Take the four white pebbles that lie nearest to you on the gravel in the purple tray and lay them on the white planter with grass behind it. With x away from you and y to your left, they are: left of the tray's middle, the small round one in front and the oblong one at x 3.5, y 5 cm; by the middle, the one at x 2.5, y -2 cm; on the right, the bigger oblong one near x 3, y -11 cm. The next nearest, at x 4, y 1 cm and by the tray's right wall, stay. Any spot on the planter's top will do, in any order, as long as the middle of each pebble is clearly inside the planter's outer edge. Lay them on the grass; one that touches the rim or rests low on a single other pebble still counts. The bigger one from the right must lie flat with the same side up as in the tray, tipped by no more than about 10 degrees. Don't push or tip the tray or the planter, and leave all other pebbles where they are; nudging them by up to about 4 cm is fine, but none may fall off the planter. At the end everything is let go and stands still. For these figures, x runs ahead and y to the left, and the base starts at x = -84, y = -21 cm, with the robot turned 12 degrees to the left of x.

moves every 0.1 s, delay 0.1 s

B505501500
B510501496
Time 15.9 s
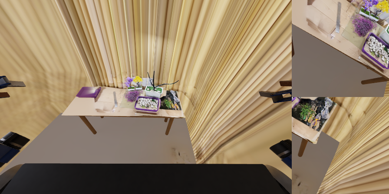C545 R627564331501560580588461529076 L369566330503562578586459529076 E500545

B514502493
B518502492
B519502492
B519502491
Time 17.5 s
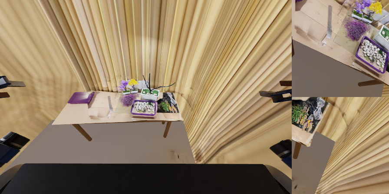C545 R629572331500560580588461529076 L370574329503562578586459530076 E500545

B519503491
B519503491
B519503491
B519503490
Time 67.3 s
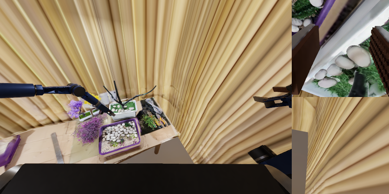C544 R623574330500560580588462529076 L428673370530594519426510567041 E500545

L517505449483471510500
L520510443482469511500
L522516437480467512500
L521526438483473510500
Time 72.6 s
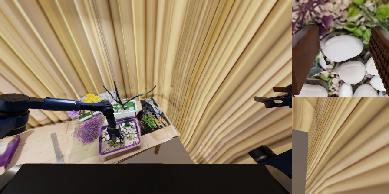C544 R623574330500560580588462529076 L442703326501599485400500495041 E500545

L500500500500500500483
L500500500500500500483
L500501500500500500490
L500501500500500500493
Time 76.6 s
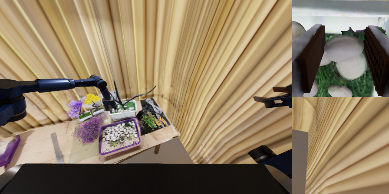C544 R623574330500560580588462529076 L425682383498599510402500479032 E500545

L500502500500500500490
L501503500
L500503500499501500504
L500503500
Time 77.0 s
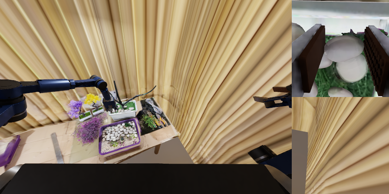C544 R623574330500560580588462529076 L425682383498600510402500480032 E500545

L500503500
L500503500500500500490
L500503500
L500503500500500500504
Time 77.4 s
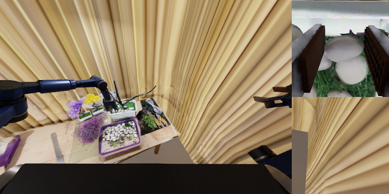C544 R623574330500560580588462529076 L425684383498600509402500480032 E500545

L500502500
L500502500
L500502500500500500490
hold
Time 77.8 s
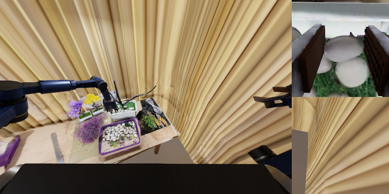C544 R623574330500560580588462529076 L425684383498600509402500480032 E500545

L500502500500500500504
L500502500
hold
L500502500500500500490
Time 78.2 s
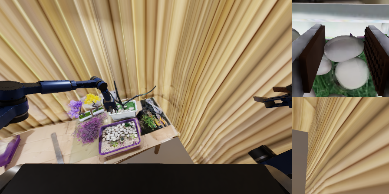C544 R623574330500560580588462529076 L425685383498600509402500480032 E500545

L500502500
L500500500500500500504
hold
L500500500
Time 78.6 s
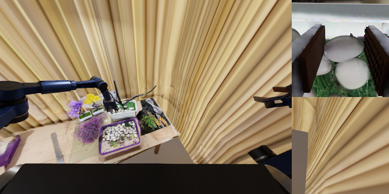C544 R623574330500560580588462529076 L425685383498600509402500480032 E500545

L500499500500500500490
hold
L500500500500500500514
L500500500500500500506
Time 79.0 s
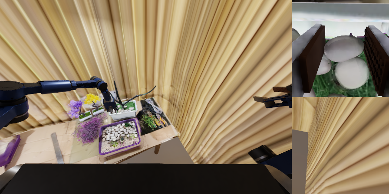C544 R623574330500560580588462529076 L425685383498600509402500480032 E500545

L500496500
L500492500
L500477498
L500462497499500500500
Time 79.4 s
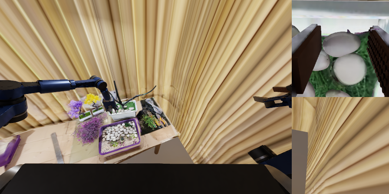C544 R623574330500560580588462529076 L425682383498600509402500480038 E500545

L503455486496500499500
L507453473493500498500
L512459475495500498500
L516466479497499499500
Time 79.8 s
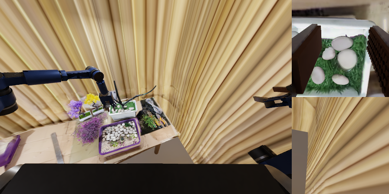C544 R623574330500560580588462529076 L427663374499600502402500480038 E500545

L511478488
L507490495
L503496498
hold
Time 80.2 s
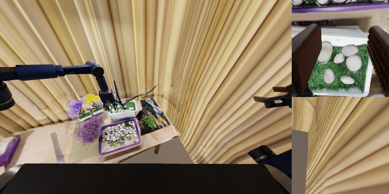C544 R623574330500560580588462529076 L431655369500600500402500479038 E500545

hold
hold
hold
hold
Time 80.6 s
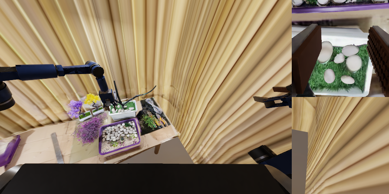C544 R623574330500560580588462529076 L431655369500600500402500479038 E500545

hold
hold
hold
hold
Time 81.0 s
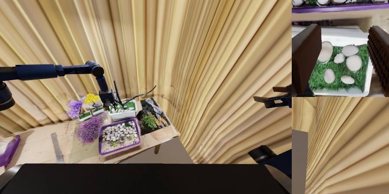C544 R623574330500560580588462529076 L431655369500600500402500479038 E500545

hold
hold
hold
hold
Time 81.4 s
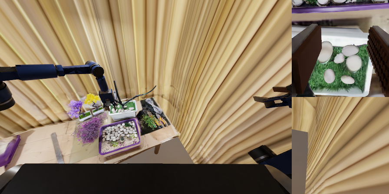C544 R623574330500560580588462529076 L431655369500600500402500479038 E500545

done
